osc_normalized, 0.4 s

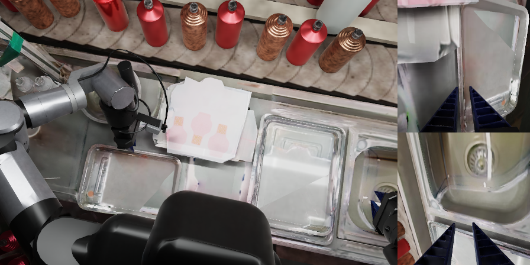R 251 -502 95, 48 -10 -87, -87 3 -49, 30. L 261 237 41, -40 -18 -90, -91 -5 42, 21. Camera 142 1 1076, 20 4 -98, 20 -98 0

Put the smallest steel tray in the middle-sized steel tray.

[-0.001, 0.001, -0.001, 0.000, 0.000, 0.000, 0.42, -0.005, -0.011, -0.059, 0.024, 0.005, 0.002, 0.62]
